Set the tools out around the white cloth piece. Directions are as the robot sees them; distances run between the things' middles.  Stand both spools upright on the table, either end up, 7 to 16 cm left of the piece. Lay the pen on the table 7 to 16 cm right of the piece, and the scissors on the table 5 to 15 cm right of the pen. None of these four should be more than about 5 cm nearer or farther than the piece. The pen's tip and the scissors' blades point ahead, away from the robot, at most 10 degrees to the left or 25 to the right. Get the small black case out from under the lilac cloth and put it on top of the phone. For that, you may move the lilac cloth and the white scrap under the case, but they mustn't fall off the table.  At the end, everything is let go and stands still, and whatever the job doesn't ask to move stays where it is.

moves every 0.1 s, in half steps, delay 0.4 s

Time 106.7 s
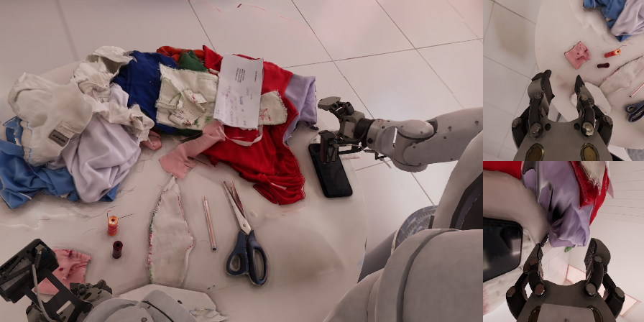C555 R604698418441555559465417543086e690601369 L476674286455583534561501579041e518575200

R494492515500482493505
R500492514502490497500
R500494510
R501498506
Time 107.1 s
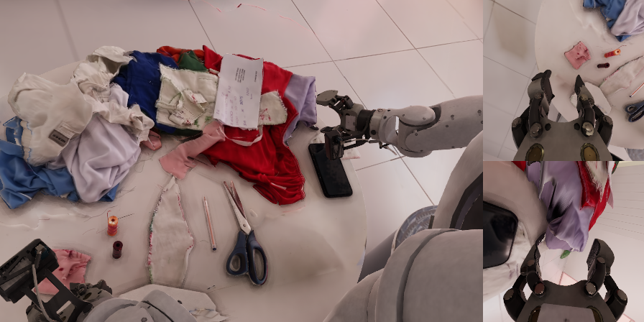C555 R602698419436560548454420537097e690598371 L476674286455583534561501579041e518575200

hold
hold
R497496500
hold
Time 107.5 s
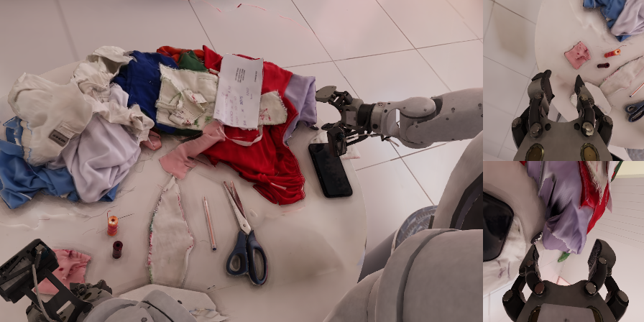C555 R602697421435560546451420535100e690597372 L476674286455583534561501579041e518575200

hold
hold
hold
hold
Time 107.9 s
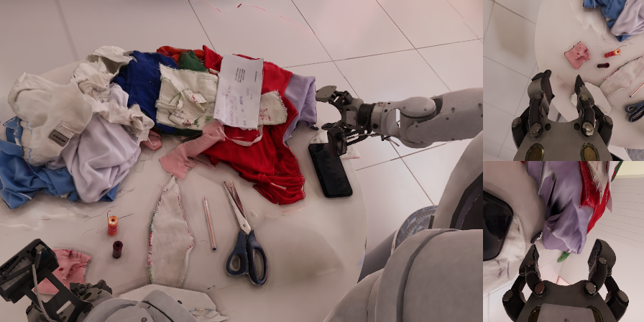C555 R602697421435560546451420535100e689598372 L476674286455583534561501579041e518575200

R496502502504496505500
R493504503508494510500
R492510504510492514500
R489512502512490518500
R493512503508494510500
R496514499502498504500
R494504501
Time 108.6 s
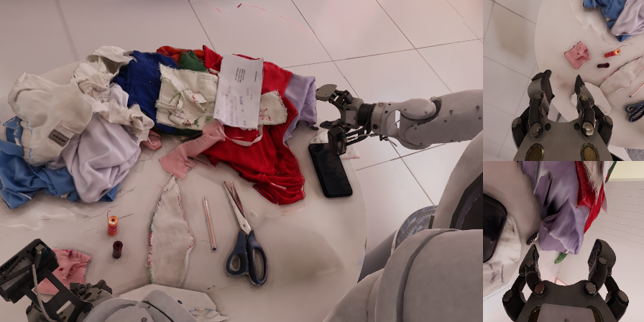C555 R601696422429553546456415529100e688599371 L476674286455583534561501579041e518575200

hold
hold
hold
hold
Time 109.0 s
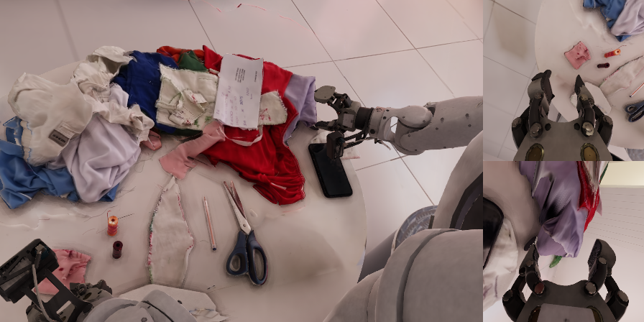C555 R600698422425547546460412524100e686603370 L476674286455583534561501579041e518575200

R497504498
R498506496
R500500500
R500500500
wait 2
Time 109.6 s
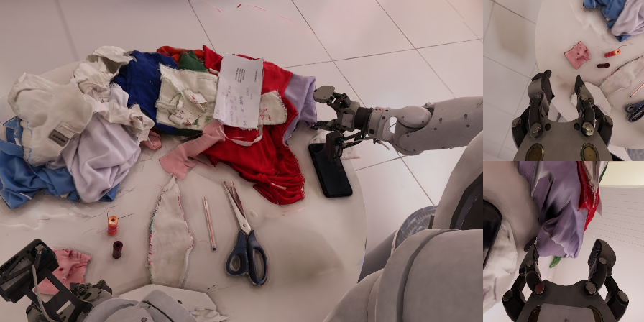C555 R599698423424546546460411524100e685603370 L476674286455583534561501579041e518575200

hold
R503502500
R506502499
R508502499
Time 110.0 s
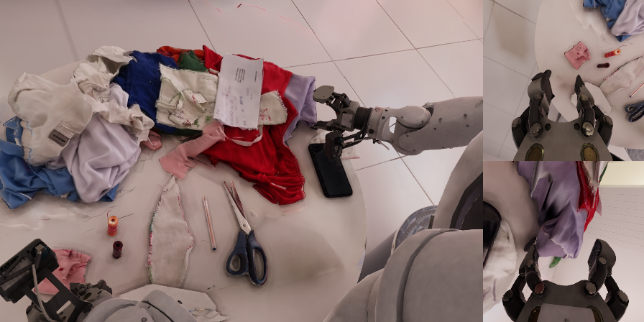C555 R599698423424547546460412524100e685603370 L476674286455583534561501579041e518575200

R513502499
R514502498
R514502498
R511500498
R510500500
R508500499
R508500499
